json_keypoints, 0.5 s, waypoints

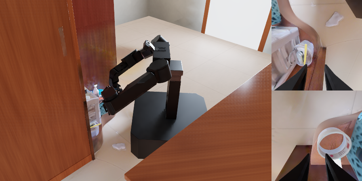R 493 -258 81, -1 1 -100, 69 73 0, 29. L 469 175 229, 20 -6 -98, -71 68 -18, 33. Base. Camera 171 1504 1344, 6 -82 -56, -100 -7 0
{"right": {"points": [494.2, -259.0, 201.4, 476.4, -275.9, 81.4, 510.1, -240.3, 81.4]}, "left": {"points": [445.7, 181.8, 346.2, 450.5, 192.6, 223.9, 487.8, 156.7, 233.5]}, "base": [0.0, 0.0, 0.000]}

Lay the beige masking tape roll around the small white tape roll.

{"right": {"points": [498.4, -259.0, 195.9, 481.8, -275.9, 75.6, 516.3, -239.1, 76.2]}, "left": {"points": [445.7, 181.5, 346.2, 450.3, 192.9, 223.8, 488.6, 156.0, 233.7]}, "base": [0.0, 0.0, 0.001]}
